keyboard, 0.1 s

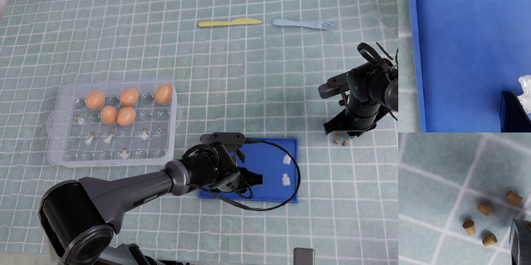R 169 841 340, 1 100 -2, 96 0 29, 7. L -104 845 239, 0 99 12, 99 2 -10, 27. Camera 863, -19 90 39, 98 21 0

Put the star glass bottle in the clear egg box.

R> x5 L> x1
